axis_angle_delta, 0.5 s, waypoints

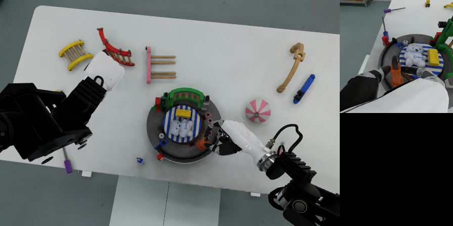R 324 -77 78, -11 85 -51, 99 10 -3, 14, tips -25 137 200, -32 171 214, -39 127 163, -60 130 156, -82 134 150. L 445 198 121, -1 14 -99, 93 -36 -6, 31, tips 28 113 189, 30 180 200, 37 127 148, 58 132 142, 80 136 135. Camera 184 -1 773, 29 4 -96, 9 -100 -1

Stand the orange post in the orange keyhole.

right position: 0.1 0.1 -0.1; rotation: -0.01 -0.02 -1.00 6.3; gripper: 0.0; thumb: 0.0 0.0 0.0; index: 0.0 0.0 0.0; middle: 0.0 0.0 0.0
left position: 0.0 0.0 0.0; rotation: 0.36 -0.83 -0.42 0.1; gripper: 3.5; thumb: 0.0 0.0 0.0; index: 0.0 -0.1 0.0; middle: 0.0 0.0 0.0
